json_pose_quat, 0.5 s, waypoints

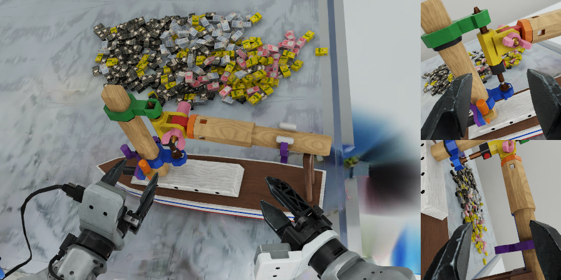R 273 -123 162, 72 70 1, 23 -26 94, 49. L 282 63 206, 96 -26 -6, -27 -91 -31, 46. Camera 0 -198 717, 53 25 -81, 14 -97 -21
{"right": {"position": [0.273, -0.123, 0.162], "rotation": [0.157, 0.383, 0.588, 0.695], "gripper": 0.049}, "left": {"position": [0.282, 0.063, 0.206], "rotation": [0.019, -0.698, 0.210, -0.684], "gripper": 0.046}}

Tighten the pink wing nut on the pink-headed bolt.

{"right": {"gripper": 0.050}, "left": {"position": [0.276, 0.076, 0.208], "rotation": [-0.032, -0.708, 0.203, -0.675], "gripper": 0.047}}
